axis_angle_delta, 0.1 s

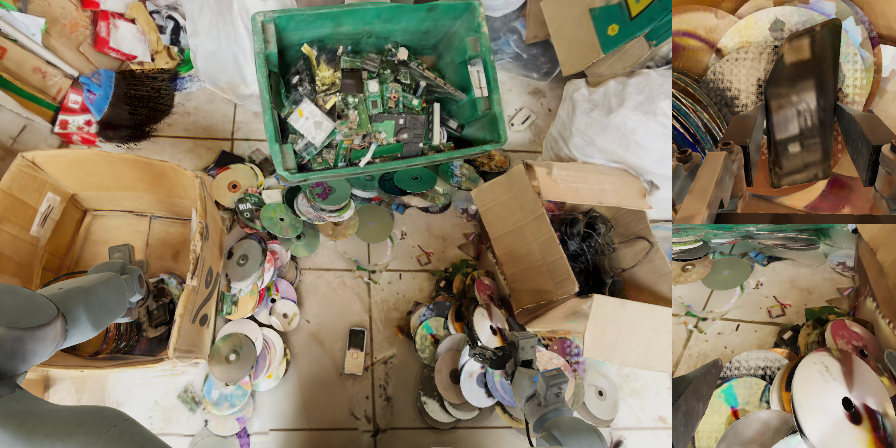R 298 -223 211, 79 10 -60, 14 -99 2, 101. L 390 525 76, 13 5 -99, 20 -98 -2, 46. Camera 148 196 1158, 37 -9 -92, -4 -100 9

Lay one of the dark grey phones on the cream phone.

left position: -0.4 -0.2 2.7; rotation: -0.56 0.62 -0.55 0.3; gripper: 0.0
